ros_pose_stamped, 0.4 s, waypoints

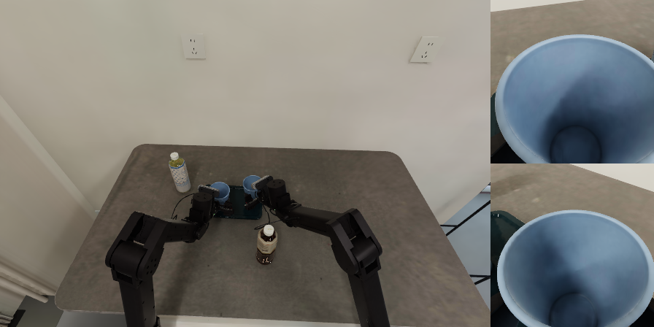R 518 27 68, 70 53 -47, 61 -79 0, 73. L 479 161 59, 84 -25 -48, -28 -96 0, 71. Camera -57 40 840, 68 2 -73, 4 -100 0
right_pose: {position: {x: 0.5177, y: 0.0273, z: 0.0682}, orientation: {x: -0.812, y: -0.275, z: -0.487, w: 0.164}}
right_gripper: {position: 0.0728}
left_pose: {position: {x: 0.4791, y: 0.1612, z: 0.0593}, orientation: {x: 0.852, y: -0.121, z: 0.503, w: 0.074}}
left_gripper: {position: 0.0710}

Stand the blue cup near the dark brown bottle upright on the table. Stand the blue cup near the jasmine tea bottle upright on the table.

right_pose: {position: {x: 0.5179, y: 0.0260, z: 0.0974}, orientation: {x: -0.812, y: -0.270, z: -0.490, w: 0.167}}
right_gripper: {position: 0.0322}
left_pose: {position: {x: 0.4801, y: 0.1618, z: 0.0883}, orientation: {x: 0.849, y: -0.116, z: 0.511, w: 0.073}}
left_gripper: {position: 0.0296}
